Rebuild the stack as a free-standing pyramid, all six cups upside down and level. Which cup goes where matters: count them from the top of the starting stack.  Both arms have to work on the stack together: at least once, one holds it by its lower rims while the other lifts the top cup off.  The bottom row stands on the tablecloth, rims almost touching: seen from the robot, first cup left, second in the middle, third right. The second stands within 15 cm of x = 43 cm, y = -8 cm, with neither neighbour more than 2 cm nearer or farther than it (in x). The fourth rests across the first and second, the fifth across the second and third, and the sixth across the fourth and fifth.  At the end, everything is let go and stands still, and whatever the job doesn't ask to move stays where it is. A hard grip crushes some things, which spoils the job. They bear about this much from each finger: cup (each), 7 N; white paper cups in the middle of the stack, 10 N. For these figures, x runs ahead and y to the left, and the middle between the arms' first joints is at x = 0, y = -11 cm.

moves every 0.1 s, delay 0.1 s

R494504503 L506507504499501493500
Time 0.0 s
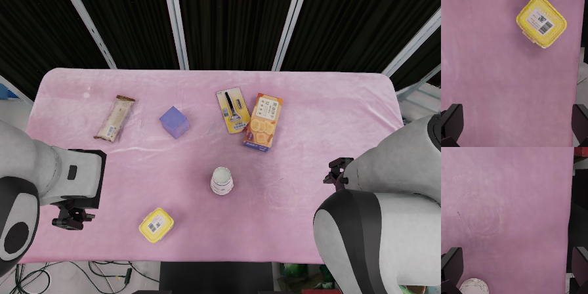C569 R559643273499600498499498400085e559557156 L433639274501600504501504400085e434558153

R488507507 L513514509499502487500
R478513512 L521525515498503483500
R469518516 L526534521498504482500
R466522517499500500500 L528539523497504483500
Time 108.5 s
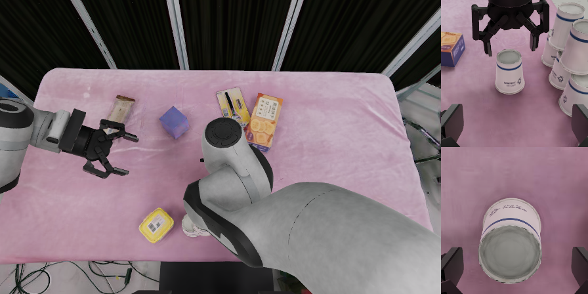C569 R500694299500600500505500400085e546556221 L443663305585550488485500401085e426558225

R497504507
R497501507
R497500507
R498500506
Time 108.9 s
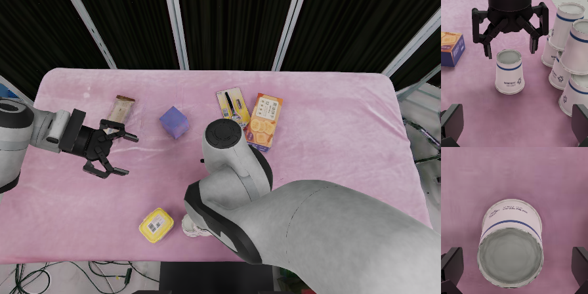C569 R500695299500600500505500400085e546557222 L443663305585550488485500401085e426558225

R498500506
R498500505
R498500504
R499500502
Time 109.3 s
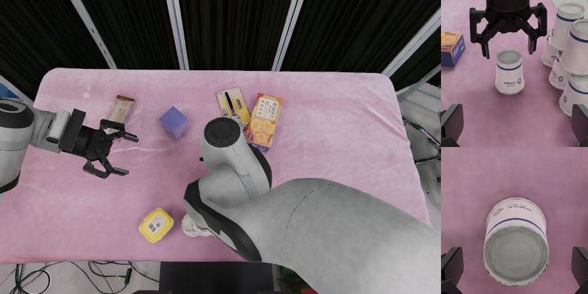C569 R500695300500600501503501400085e546557223 L443663305585550488485500401085e426558225

hold
hold
hold
R500499498
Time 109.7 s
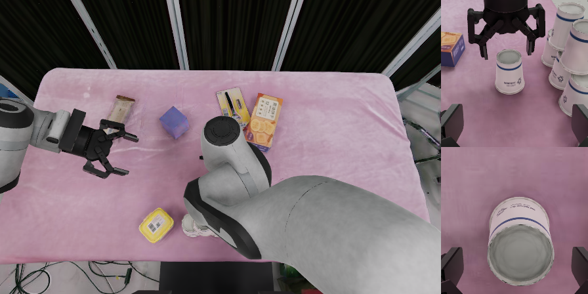C569 R500695301500600501502501400085e546557224 L443663305585550488485500401085e426558225

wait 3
R501500499
R501500499
R501500499
R501500499
R501500499
R501500499
R501499499
hold
R501502499500500500470
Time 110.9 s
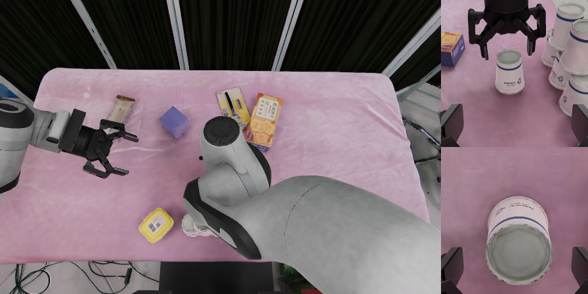C569 R500695300500600500502500400085e546557224 L443663305585550488485500401085e426558225

R501505499500500500470
R501507499500499500473
R501510499500500500483
R500512499500500501493
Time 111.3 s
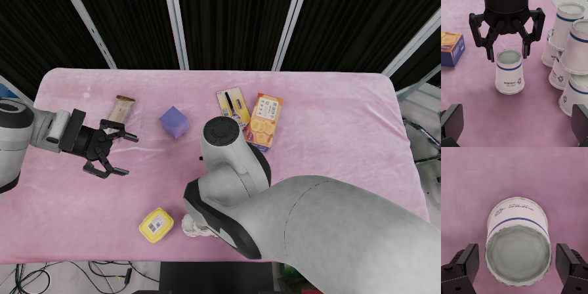C569 R500696300500600500503500400057e546558224 L443663305585550488485500401085e426558225

R500512500
R499512501
R499513503
R498512504
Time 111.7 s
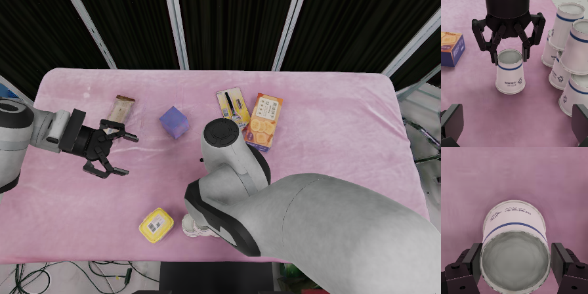C569 R500698299501600498503498400054e545558225 L443663305585550488485500401085e426558225

R498513504
R498513504
R498512504
R498511505
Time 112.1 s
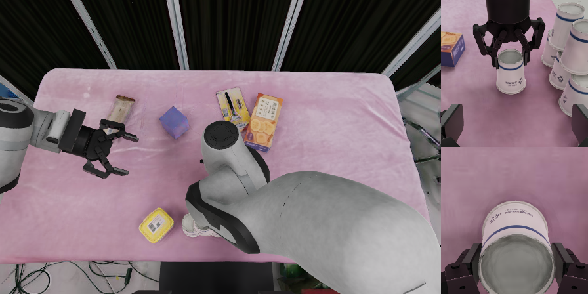C569 R500701299501600498503498400054e545559227 L443663305585550488485500401085e426558225

R498509505
R498508505
R498508505
R497508505
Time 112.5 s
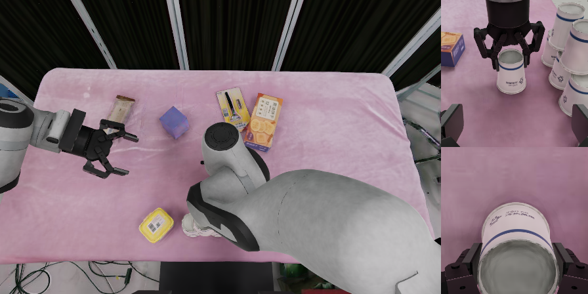C569 R500702299501600498503498400054e545560229 L443663305585550488485500401085e426558225

R497508505
R497508505
R497508505
R497509505
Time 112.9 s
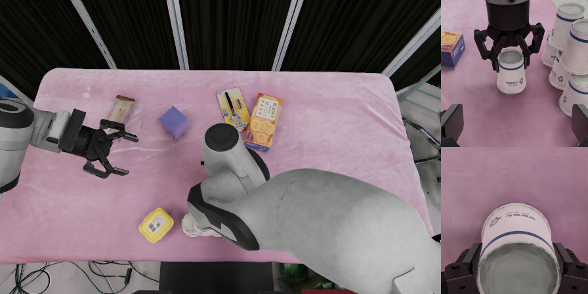C569 R500703299501600498503498400054e545560229 L443663305585550488485500401085e426558225

R497510505
R497511505
R497512505
R497513505
R497514505
R497515505
R497516505
R497517505
R497518504
R497519504
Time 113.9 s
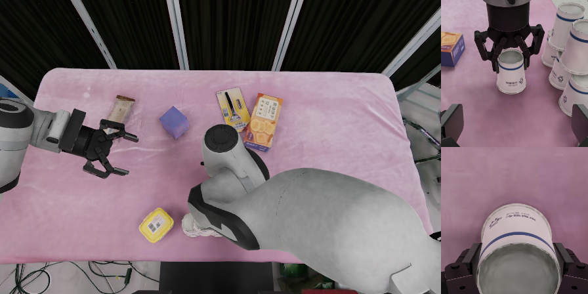C569 R500704299501600499503499400054e545561230 L443663305585550488485500401085e426558225

R500500500500500500500
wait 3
R500496500
R500492500
R500481501
R499470501
R498454500
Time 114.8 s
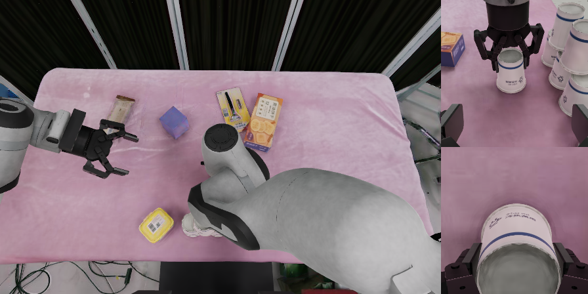C569 R501703299502600498502498400054e545560228 L443663305585550488485500401085e426558225

R498441499
R497433497
R498430496
R498430495
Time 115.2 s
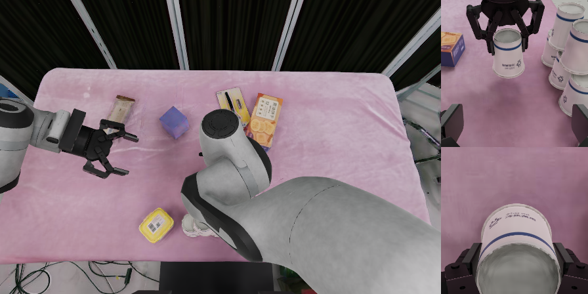C569 R500689300502600498501498400054e546556220 L443663305585550488485500401085e426558225

R499432495
R499452495
R499472495
R498489495
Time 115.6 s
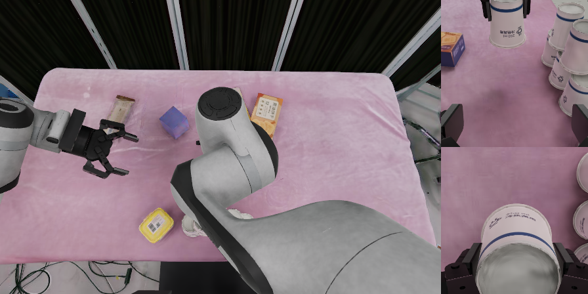C569 R501670300502600499501499400054e549552208 L443663305585550488485500401085e426558225

R498499496
R497502496
R497502497
R498501497
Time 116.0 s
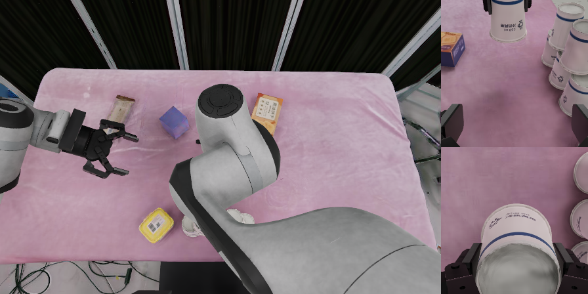C569 R501669300502600499502499400054e549551207 L443663305585550488485500401085e426558225

R499501498
hold
hold
hold
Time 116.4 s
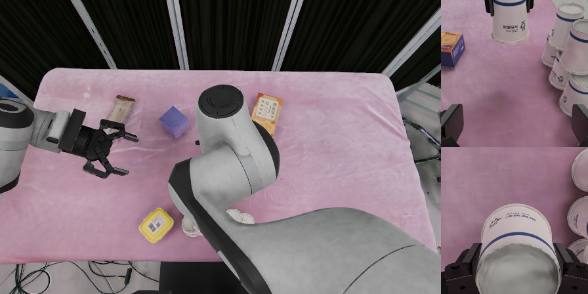C569 R500669299501600498503498400054e549551206 L443663305585550488485500401085e426558225

hold
hold
hold
hold
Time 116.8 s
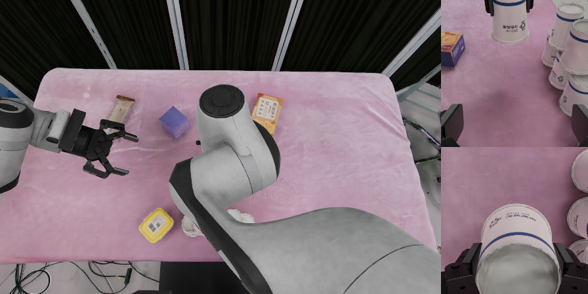C569 R500669299501600498503498400054e549551206 L443663305585550488485500401085e426558225

hold
R499491493
R498483486
R496468470
R496456456
R498459446
R500467442
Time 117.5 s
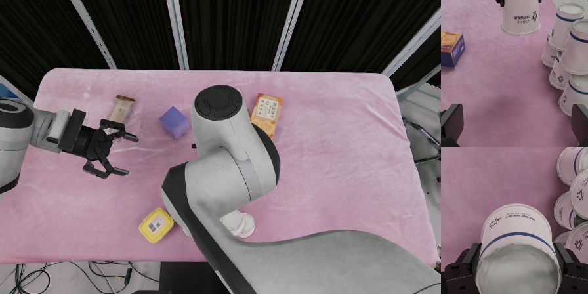C569 R498662293500600497503497400054e550550199 L443663305585550488485500401085e426558225

R503478444
R505489448
R506495454
R505498461
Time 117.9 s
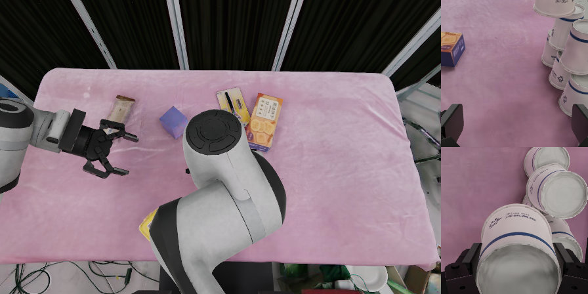C569 R498656278501600498504498400054e553550183 L443663305585550488485500401085e426558225

R504498470
R502501477
R501503481
R500505484
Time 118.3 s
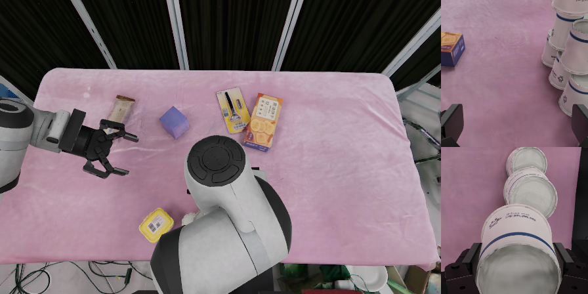C569 R499657270501600498505498400054e556551176 L443663305585550488485500401085e426558225

R500505486501503499500
R499504489502503500500
R498505492502502500500
R497505495503502500500
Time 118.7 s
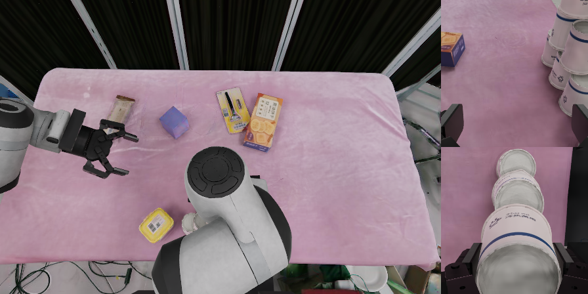C569 R500659267502600497504497400054e556551174 L443663305585550488485500401085e426558225

R497506497503502501500
R496504499503502501500
R496502499502502501500
R496500500502502501500
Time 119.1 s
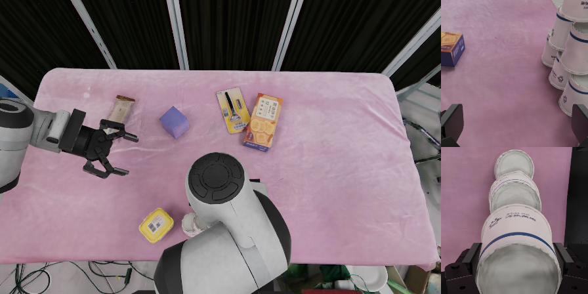C569 R500661266502600497504497400054e556551174 L443663305585550488485500401085e426558225

R495499500502502501500
R495499500502502501500
R495499500502502501500
R496500499
R498500499
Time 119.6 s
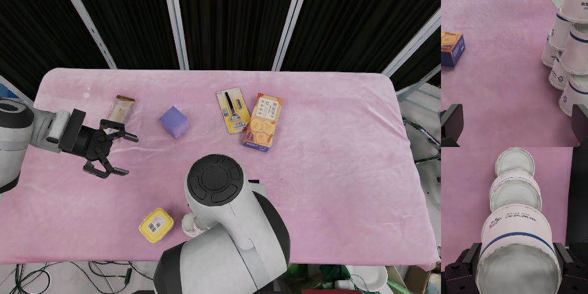C569 R499661266502600498503498400054e556551174 L443663305585550488485500401085e426558225

hold
hold
R502499501
R502499501
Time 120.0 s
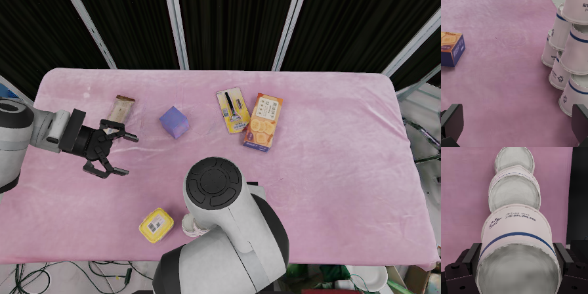C569 R499661266501600499502499400054e557551174 L443663305585550488485500401085e426558225

hold
hold
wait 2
R500500500500500499531
R500500500500500499531
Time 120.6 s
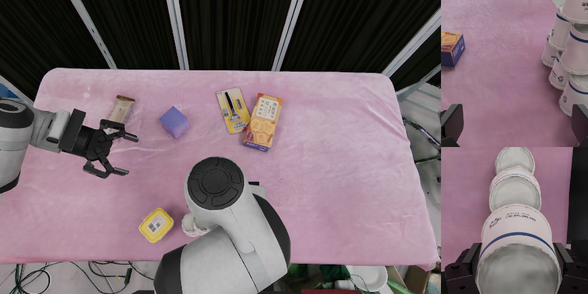C569 R499661266501600499502499400056e557551173 L443663305585550488485500401085e426558225

R500500500500500499528
R500500500500500499518
R500500500500500499509
hold
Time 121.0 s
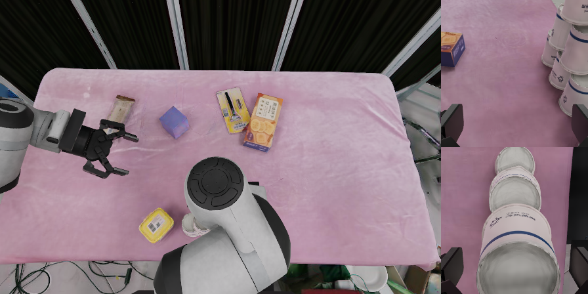C569 R499661266501600499502499400085e557551173 L443663305585550488485500401085e426558225

hold
hold
hold
hold
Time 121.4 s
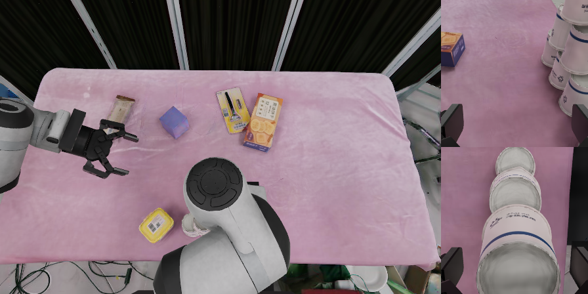C569 R499661266502600499502499400085e557551173 L443663305585550488485500401085e426558225

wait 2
R501492501
R501484501
R500467501500500501500
R501452501
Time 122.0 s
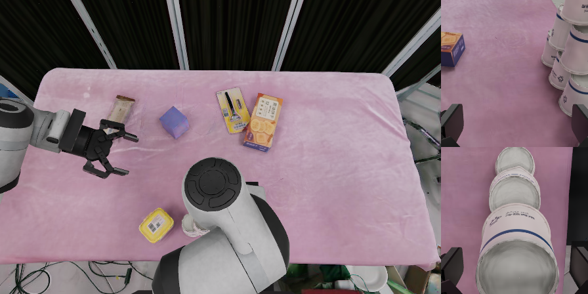C569 R499660266502600499502499400085e557551172 L443663305585550488485500401085e426558225

R504444501
R507443501
R521455502
R533469504
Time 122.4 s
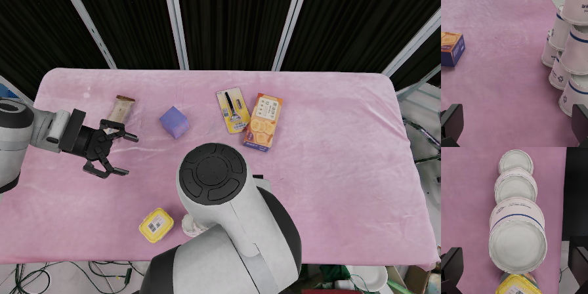C569 R499646266502600500501500400085e560553167 L443663305585550488485500401085e426558225

R544483506
R550492507
R551498507
R552501505500497501500
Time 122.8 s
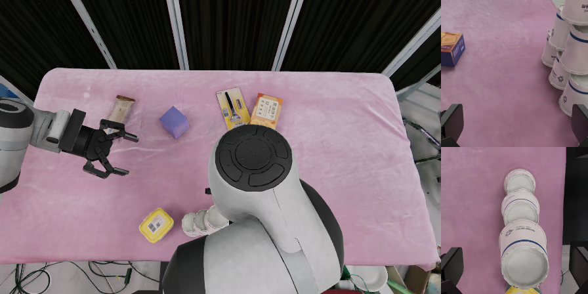C569 R510639269502600500500500400085e562554163 L443663305585550488485500401085e426558225

R553501503500497501500
R552500502500497502500
R552500502500497502500
R549500501500497502500
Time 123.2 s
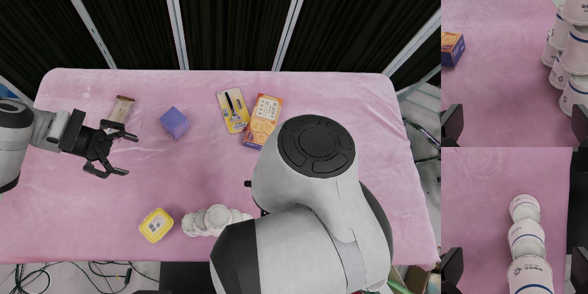C569 R524639271502600500500500400085e563556160 L443663305585550488485500401085e426558225

R543500500
R532501499
R527501498
R523501498
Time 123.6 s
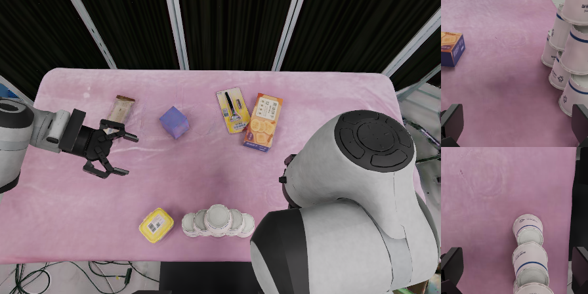C569 R536639273501600501500501400085e564557157 L443663305585550488485500401085e426558225

R521501498
R519500498
R517500498
R514500497
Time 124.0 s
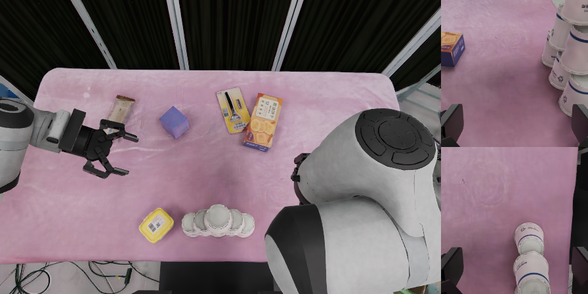C569 R541639274501600501501501400085e564557157 L443663305585550488485500401085e426558225

R514500497
R514501497
R515501497
R512501497
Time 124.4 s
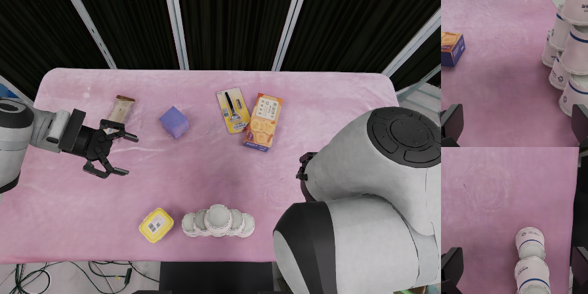C569 R543639274501600501501501400085e564557157 L443663305585550488485500401085e426558225

R509501496
R507501496
R506501496
R506500496
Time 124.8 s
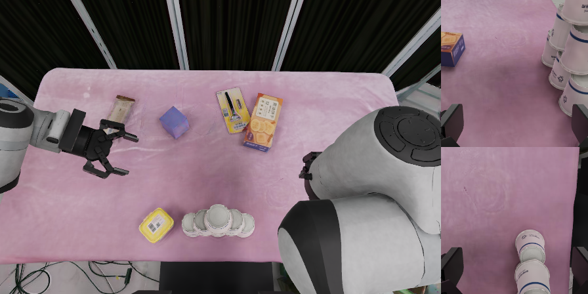C569 R545639274501600501501501400085e564557157 L443663305585550488485500401085e426558225

R506500496
R505500496
R503500497
hold
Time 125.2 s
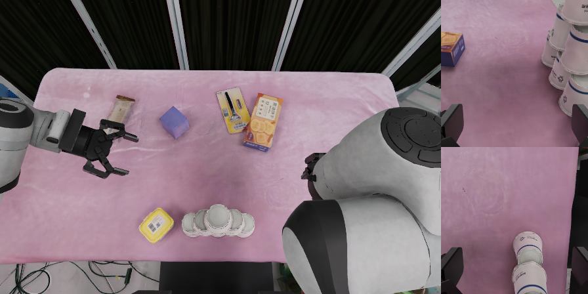C569 R546639274500600500503500400085e564557156 L443663305585550488485500401085e426558225

hold
hold
R498500501
R498500501
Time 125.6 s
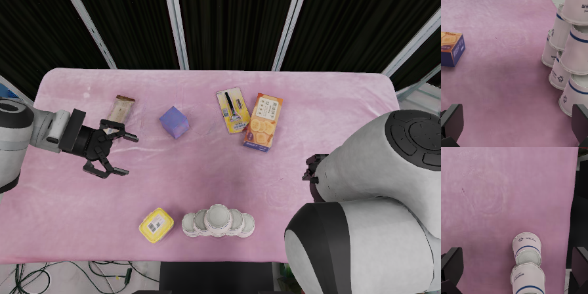C569 R547639273500600500503500400085e564558155 L443663305585550488485500401085e426558225

R498500501
R498500501
R498500501
R498500501
R498500501
R498500501
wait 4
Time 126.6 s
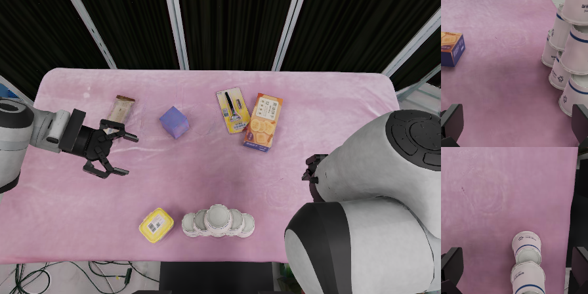C569 R546639273500600500503500400085e564558155 L443663305585550488485500401085e426558225

hold
hold
hold
hold
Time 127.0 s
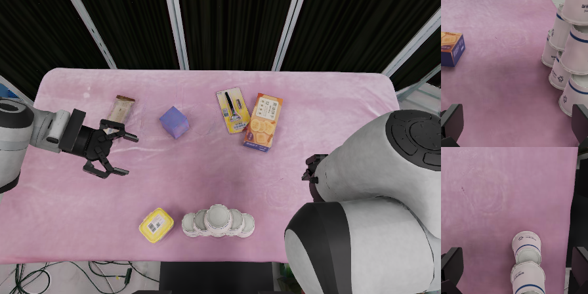C569 R546639273500600500503500400085e564558155 L443663305585550488485500401085e426558225

hold
hold
hold
hold
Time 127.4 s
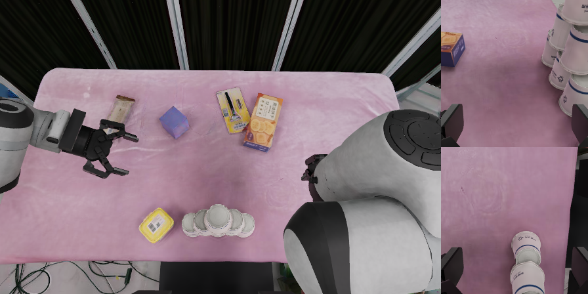C569 R546640273500600500503500400085e564557156 L443663305585550488485500401085e426558225

done
